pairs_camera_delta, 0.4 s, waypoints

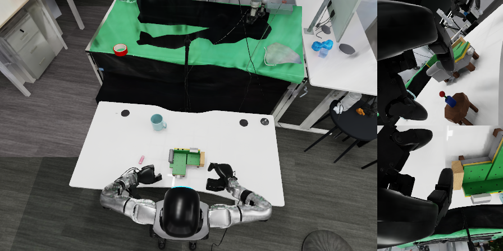R 120 264 1171, -50 42 75, -33 -90 28, 46, tips -11 55 133, -11 113 131, -48 45 63. L -199 269 1218, 10 -11 99, -99 -14 8, 67, tips 2 -48 133, 0 -126 133, -40 -46 63. Camera 1255, 2 -51 -86

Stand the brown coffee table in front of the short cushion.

R: position x=+1 y=+0 z=+0 rotation rx=+0.2 ry=-0.2 rz=+0.3 grip=+6 thumb thumb_x=+0 thumb_y=+2 thumb_z=+0 index index_x=+0 index_y=-1 index_z=+0 | L: position x=-8 y=+8 z=+2 rotation rx=-1.2 ry=-1.0 rz=-0.1 grip=-3 thumb thumb_x=+0 thumb_y=+0 thumb_z=+0 index index_x=+0 index_y=+0 index_z=+0
